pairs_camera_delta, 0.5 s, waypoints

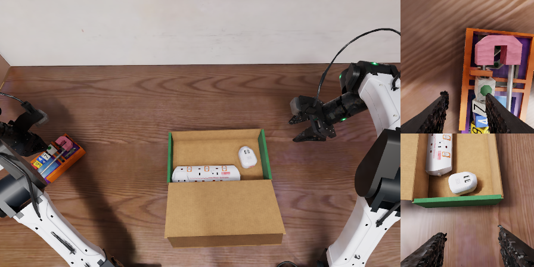R 266 -9 769, -63 41 66, -2 -86 51, 50. L -494 35 848, 24 27 93, 82 46 -34, 36. Camera 818, -1 -50 -87

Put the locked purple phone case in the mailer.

L: position x=+14 y=+10 z=-5 rotation rx=+1.4 ry=+1.0 rz=+3.6 grip=-1
